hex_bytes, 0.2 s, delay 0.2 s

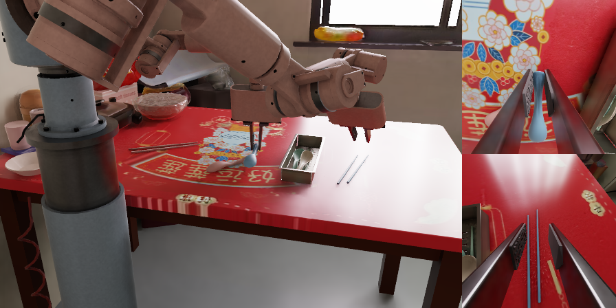R 371 395 1081, 40 74 54, 84 -6 -54, 30. L 77 451 1156, 2 99 11, 98 0 -19, 15. Camera 493, 0 38 92, 100 0 0

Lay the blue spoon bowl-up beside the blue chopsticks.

800800800800800800A317F78008157FF7F9804FFF
